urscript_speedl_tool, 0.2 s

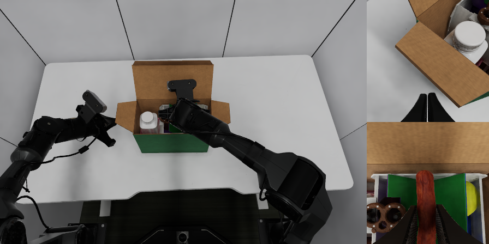R 3 677 350, -2 87 49, 100 1 2, 17. L -215 693 323, 49 73 48, 69 0 -72, 0. Camera 880, 0 91 42, 100 0 0

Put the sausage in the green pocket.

speedl(in_tool([-0.030, 0.000, 0.057, 0.00, 0.00, 0.00]), a=5) # right
rq_move(249) # right
speedl(in_tool([-0.001, 0.002, -0.001, 0.00, 0.00, 0.00]), a=5) # left
rq_move(255) # left
